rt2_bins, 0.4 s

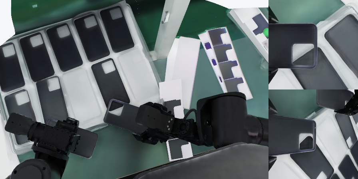R 256 4 85, 36 53 -76, 83 -55 1, 79. L 261 227 87, 4 5 -100, 84 -55 0, 79. Camera 183 42 865, 22 -6 -97, -27 -96 0

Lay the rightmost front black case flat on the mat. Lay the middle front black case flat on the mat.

0 73 146 113 129 131 219 99 74 154 114 128 126 221 99
